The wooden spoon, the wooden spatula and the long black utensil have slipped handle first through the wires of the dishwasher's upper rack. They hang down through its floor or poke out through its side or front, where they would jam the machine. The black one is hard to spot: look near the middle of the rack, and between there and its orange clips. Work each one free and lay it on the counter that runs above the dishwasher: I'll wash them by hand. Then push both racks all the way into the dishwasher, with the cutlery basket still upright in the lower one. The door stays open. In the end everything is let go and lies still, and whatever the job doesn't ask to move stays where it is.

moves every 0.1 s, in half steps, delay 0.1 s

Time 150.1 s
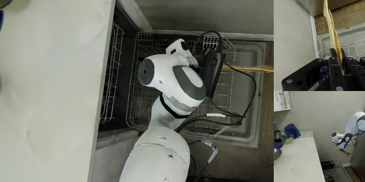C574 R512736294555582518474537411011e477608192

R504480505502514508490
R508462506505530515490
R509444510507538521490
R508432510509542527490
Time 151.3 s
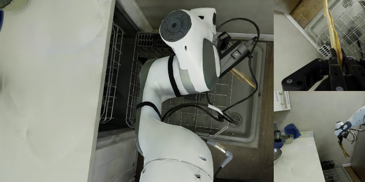C574 R510716299528596504424525440011e486602188

R468406512509532539490
R467404515509532541490
R461406510507528542490
R458412505506526544490
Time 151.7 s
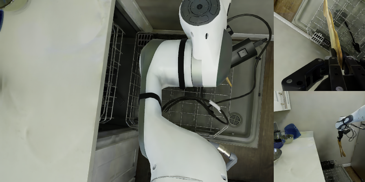C574 R504702302505600505410507457011e491599185

R453418498504522545490
R449424493503520547490
R447422492503518547490
R448420494505516549490
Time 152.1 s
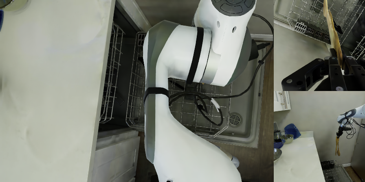C574 R495690304481598508406485468011e494596182

R448412496507516548490
R449406498507514548490
R451398499507514548490
R452394501510512549490
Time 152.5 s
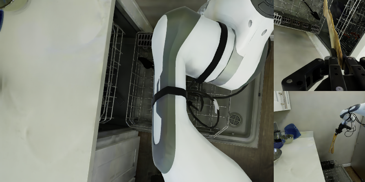C574 R486680304460591513410464474011e496595179

R455388504512512549490
R459386505513512548490
R464380505513510548490
R466376505515510546490
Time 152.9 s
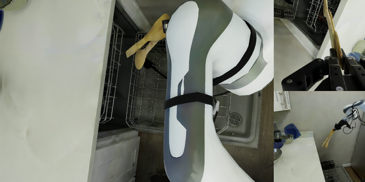C574 R476660307436573523424440475011e498593175

R461438498508506544490
R455500491499504542490
R460546488494502533490
R460578486490502533490
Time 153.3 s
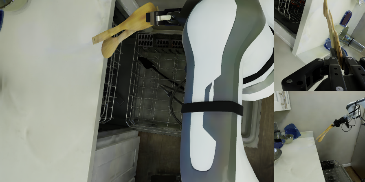C574 R468648308421554528439425473011e499592174

R459590484488502533490
R461586483488504533490
R462586481488506533490
R462586479488508533490
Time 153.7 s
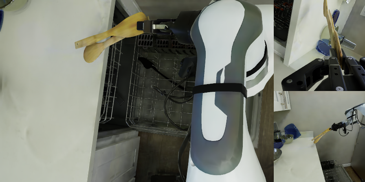C574 R459659307412540525454415476011e498594178

R465580476487508532490
R466582473485510532490
R465584471486512534490
R469578470485512530490
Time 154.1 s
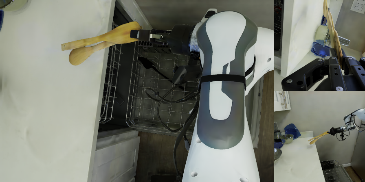C574 R452669306407526527469407481011e498597183

R469584468485514530490
R470582466484514528490
R472578465484514528490
R484560470485510519490
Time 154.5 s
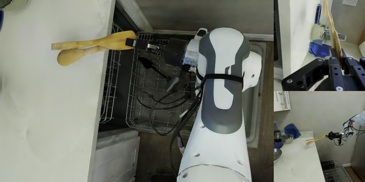C574 R445680304406512531484402488011e498600187

R491552471486510515490
R495544472487510513490
R495542472487510513490
R495540470489510510490
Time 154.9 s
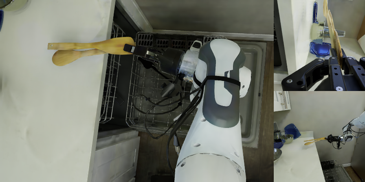C574 R442687302407505535492401493011e498602190

R497540472490508508490
R498536473490506508490
R500532475490506508490
R500530475490506508490
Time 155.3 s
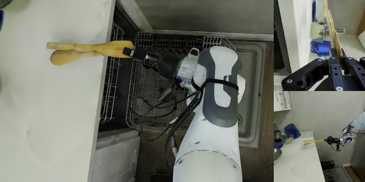C574 R440690300408502538496400495011e497603191

R500532475491506505490
R501530477491504505490
R503524478492502502490
R504520480492502502490
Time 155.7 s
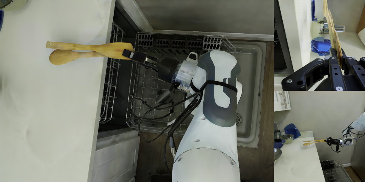C574 R439692300409500541499400497011e497604192

R506516481494502502490
R506514481494502502490
R506514479494502500490
R506516479494500500490
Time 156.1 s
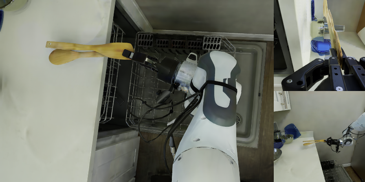C574 R439693299409500541499400498011e497604192

R506512481
R504506486
R501500491
R501496496
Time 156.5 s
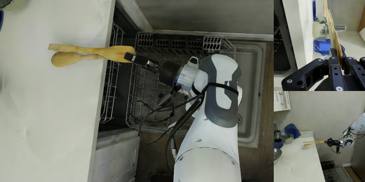C574 R440695298409500542500400500011e498604192

R499494496
R499494498
R499496496
hold
